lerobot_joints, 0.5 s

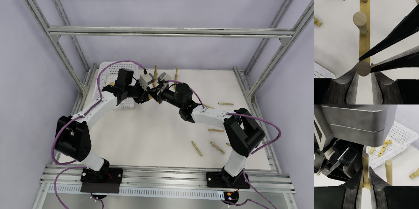R joints 41 101 61 40 -18 0, 361 86 246, 50 87 0, 87 -50 -1, 8. L joints -21 87 69 -23 28 22, 362 99 192, 45 -66 -59, -82 -57 1, 18. Camera -181 15 928, 56 3 -83, 4 -100 -1
{"right_j1.pos": 41.5, "right_j2.pos": 100.8, "right_j3.pos": 60.7, "right_j4.pos": 39.9, "right_j5.pos": -18.3, "right_j6.pos": -0.1, "right_grip.pos": 10, "left_j1.pos": -20.7, "left_j2.pos": 87.0, "left_j3.pos": 68.9, "left_j4.pos": -23.1, "left_j5.pos": 28.1, "left_j6.pos": 21.8, "left_grip.pos": 21}

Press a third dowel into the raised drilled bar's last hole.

{"right_j1.pos": 41.4, "right_j2.pos": 100.8, "right_j3.pos": 60.7, "right_j4.pos": 40.0, "right_j5.pos": -18.4, "right_j6.pos": -0.3, "right_grip.pos": 28, "left_j1.pos": -20.7, "left_j2.pos": 87.0, "left_j3.pos": 69.1, "left_j4.pos": -23.2, "left_j5.pos": 28.1, "left_j6.pos": 21.9, "left_grip.pos": 0}
